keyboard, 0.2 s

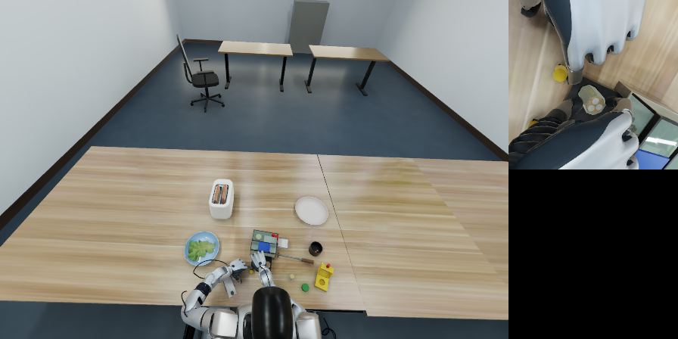R 41 1100 334, -8 98 19, -33 -20 92, 27, tips 7 78 134, 7 119 135, -5 80 89, -20 82 88, -33 86 82. L -15 1129 274, 36 88 -32, 68 -1 73, 70, tips -11 59 136, -15 146 129, 7 81 87, 20 83 85, 34 87 79. Camera 1147, 2 74 68, 100 -3 0

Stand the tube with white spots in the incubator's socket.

R> r12 x17 L> z2
